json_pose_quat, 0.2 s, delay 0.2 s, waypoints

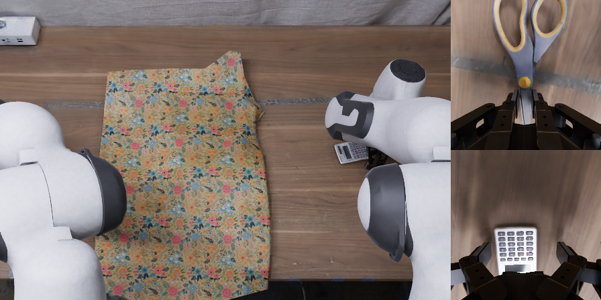R 607 -321 21, -3 3 -100, -98 -19 2, 85. L 564 530 43, -1 -3 -100, -99 -16 2, 16. Camera 35 32 1146, 46 -1 -89, -1 -100 0
{"right": {"position": [0.607, -0.321, 0.021], "rotation": [0.002, -0.771, 0.637, 0.018], "gripper": 0.085}, "left": {"position": [0.564, 0.530, 0.043], "rotation": [0.013, 0.763, -0.647, 0.004], "gripper": 0.016}}

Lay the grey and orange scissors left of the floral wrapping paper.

{"right": {"position": [0.617, -0.323, 0.019], "rotation": [-0.001, -0.774, 0.633, 0.000]}, "left": {"position": [0.570, 0.532, 0.031], "rotation": [0.004, 0.766, -0.642, -0.001], "gripper": 0.000}}
